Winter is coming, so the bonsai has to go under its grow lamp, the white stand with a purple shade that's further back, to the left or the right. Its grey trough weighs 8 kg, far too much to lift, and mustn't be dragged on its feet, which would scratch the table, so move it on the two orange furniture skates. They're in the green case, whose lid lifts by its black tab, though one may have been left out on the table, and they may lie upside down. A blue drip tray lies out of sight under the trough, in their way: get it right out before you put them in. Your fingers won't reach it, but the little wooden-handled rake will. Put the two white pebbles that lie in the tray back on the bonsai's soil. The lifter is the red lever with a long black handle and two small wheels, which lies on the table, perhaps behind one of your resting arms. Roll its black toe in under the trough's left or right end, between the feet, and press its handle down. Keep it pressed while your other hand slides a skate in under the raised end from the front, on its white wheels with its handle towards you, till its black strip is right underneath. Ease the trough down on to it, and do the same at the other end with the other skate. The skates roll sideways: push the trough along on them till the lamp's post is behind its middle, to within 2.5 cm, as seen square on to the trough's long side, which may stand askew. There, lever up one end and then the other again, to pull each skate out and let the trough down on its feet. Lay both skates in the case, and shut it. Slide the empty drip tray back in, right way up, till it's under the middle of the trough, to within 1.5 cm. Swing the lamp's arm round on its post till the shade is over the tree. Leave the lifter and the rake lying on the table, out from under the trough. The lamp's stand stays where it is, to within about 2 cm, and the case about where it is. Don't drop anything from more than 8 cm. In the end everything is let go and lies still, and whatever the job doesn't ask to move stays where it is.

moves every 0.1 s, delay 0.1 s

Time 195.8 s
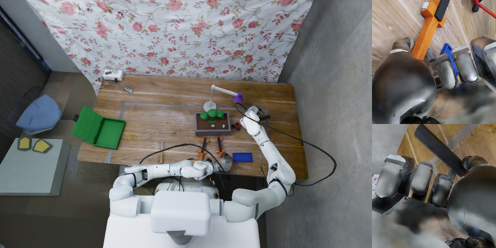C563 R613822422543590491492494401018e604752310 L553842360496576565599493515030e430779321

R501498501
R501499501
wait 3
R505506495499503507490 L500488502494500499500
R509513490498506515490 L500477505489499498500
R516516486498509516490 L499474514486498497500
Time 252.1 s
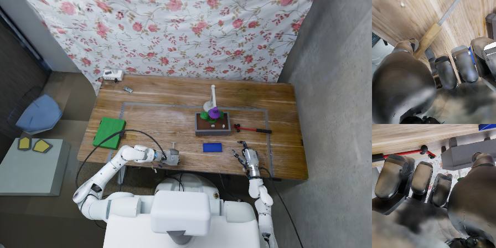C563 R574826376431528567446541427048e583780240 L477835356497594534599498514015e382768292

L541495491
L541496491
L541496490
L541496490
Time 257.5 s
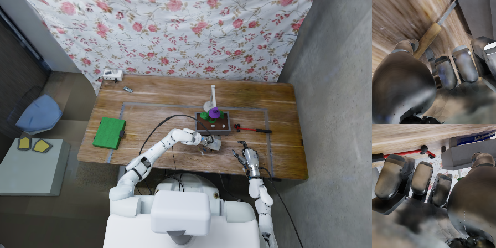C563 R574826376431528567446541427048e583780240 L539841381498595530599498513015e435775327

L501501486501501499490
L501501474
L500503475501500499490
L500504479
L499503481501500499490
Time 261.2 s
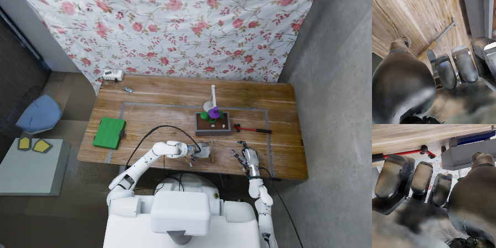C563 R574826376431528567446541427048e583780240 L518826365496594533596495527039e413783307

L466485507501493499500e472492490
L465486507501493500500
L468487507501493500500
L480490506501495499500
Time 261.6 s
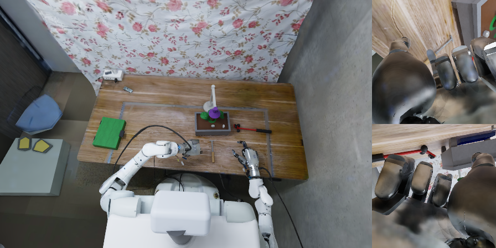C563 R574826376431528567446541427048e583780240 L505821367493594532593495535039e403781303

L484491504501496499500
L485490503500496499500
L485490504500496499500
L487491505501497499500
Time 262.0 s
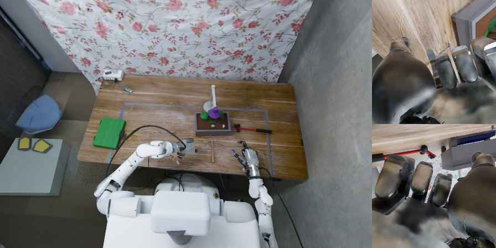C563 R574826376431528567446541427048e583780240 L498819368491594532591495540039e398779300

L490492504
L492492504501498499500
L494492503
L494493503501498499500
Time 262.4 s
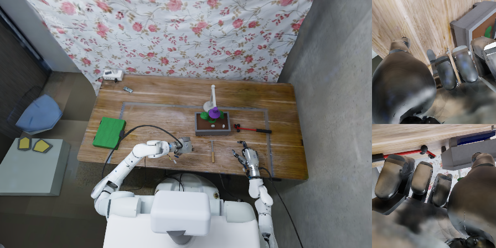C563 R574826376431528567446541427048e583780240 L493818368490594532590495542039e396778299

L494493503
L495493503500498499500
L498494503
L500495503
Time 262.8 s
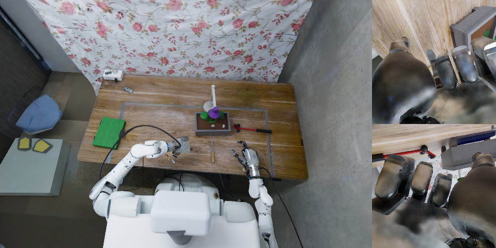C563 R574826376431528567446541427048e583780240 L491817369489594531590496544039e394777298

L501495503
L501495503
L501495503
L501496502
L501497501
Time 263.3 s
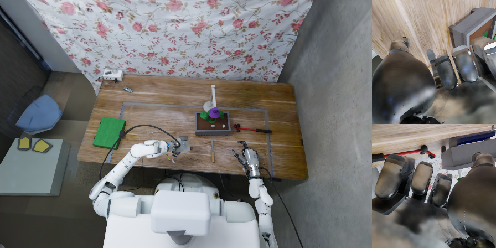C563 R574826376431528567446541427048e583780240 L491816369490594531589495544039e394777298

L501498501
hold
hold
hold
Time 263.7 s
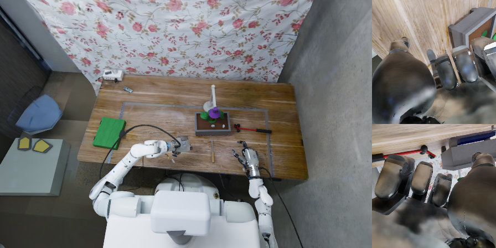C563 R574826376431528567446541427048e583780240 L491816369490594531589495545039e394777298

hold
hold
hold
hold
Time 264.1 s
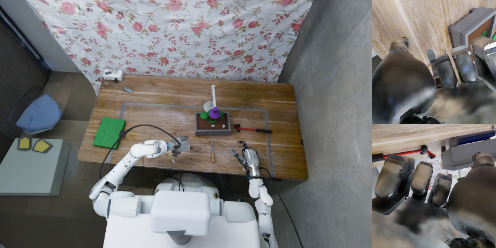C563 R574826376431528567446541427048e583780240 L491816369490594532589495545039e394777298

hold
hold
hold
hold
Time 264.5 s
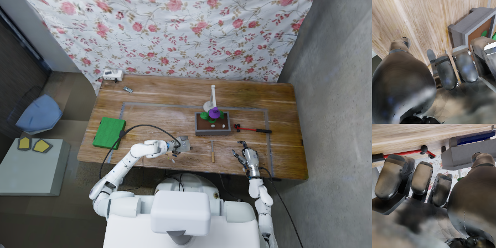C563 R574826376431528567446541427048e583780240 L491816369490594532589495545039e394777298

done
